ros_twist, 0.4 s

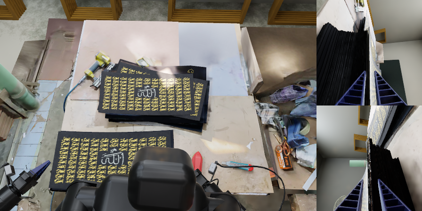R 209 -109 140, 76 63 -14, -4 -18 -98, 30. L 154 482 158, 85 -51 -17, 7 -22 97, 20. Camera 3 -20 1156, 42 3 -90, 7 -100 0

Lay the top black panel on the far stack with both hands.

right_twist: {linear: {x: -0.004, y: 0.018, z: 0.008}, angular: {x: 0.00, y: 0.01, z: 0.03}}
right_gripper: {position: 0.030}
left_twist: {linear: {x: 0.004, y: -0.049, z: -0.008}, angular: {x: 0.00, y: 0.00, z: -0.01}}
left_gripper: {position: 0.000}
